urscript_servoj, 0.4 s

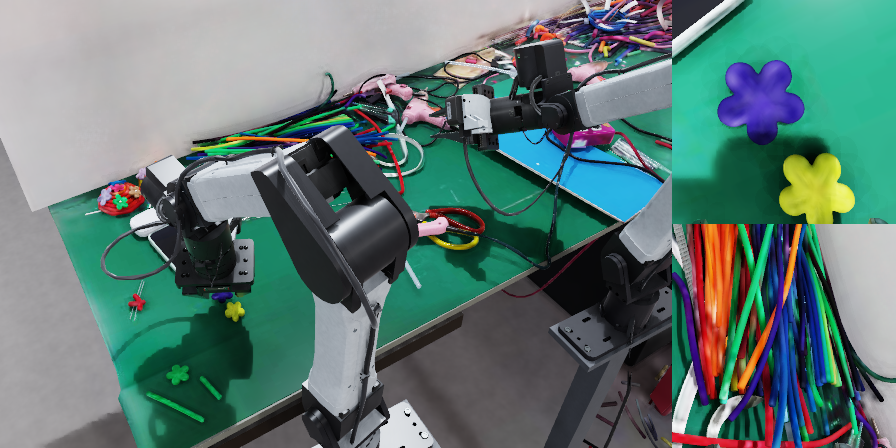R joints -3 78 37 11 -38 -76, 371 -142 152, 70 59 -39, 61 -22 76, 31. L joints 15 86 52 -43 9 39, 291 281 56, 26 -10 -96, -42 -91 -2, 45. Camera -327 428 756, 64 -35 -68, -48 -88 -1
servoj([-0.0453, 1.3590, 0.6445, 0.1882, -0.6701, -1.3244]) # right
rq_move(173) # right
servoj([0.2642, 1.5090, 0.9158, -0.7502, 0.1645, 0.6824]) # left
rq_move(139) # left

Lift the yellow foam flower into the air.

rq_move(172) # right
servoj([0.2436, 1.5728, 0.8366, -0.6555, 0.1628, 0.6649]) # left
